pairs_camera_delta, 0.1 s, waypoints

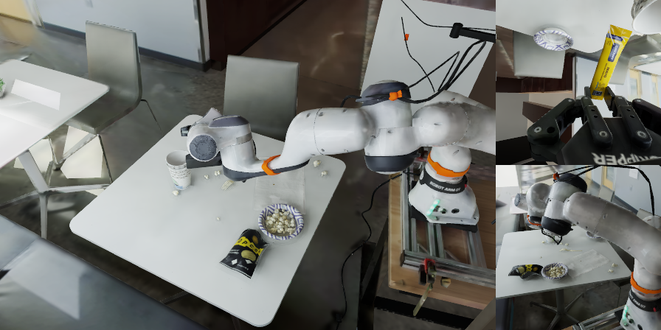R -159 -131 1273, -14 -24 96, -99 10 -12, 27. Camera 997, 0 -74 -67

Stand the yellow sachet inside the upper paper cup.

position x=-71 y=+9 z=-28 rotation rx=+18.7 ry=-11.6 rz=-5.0 grip=-27
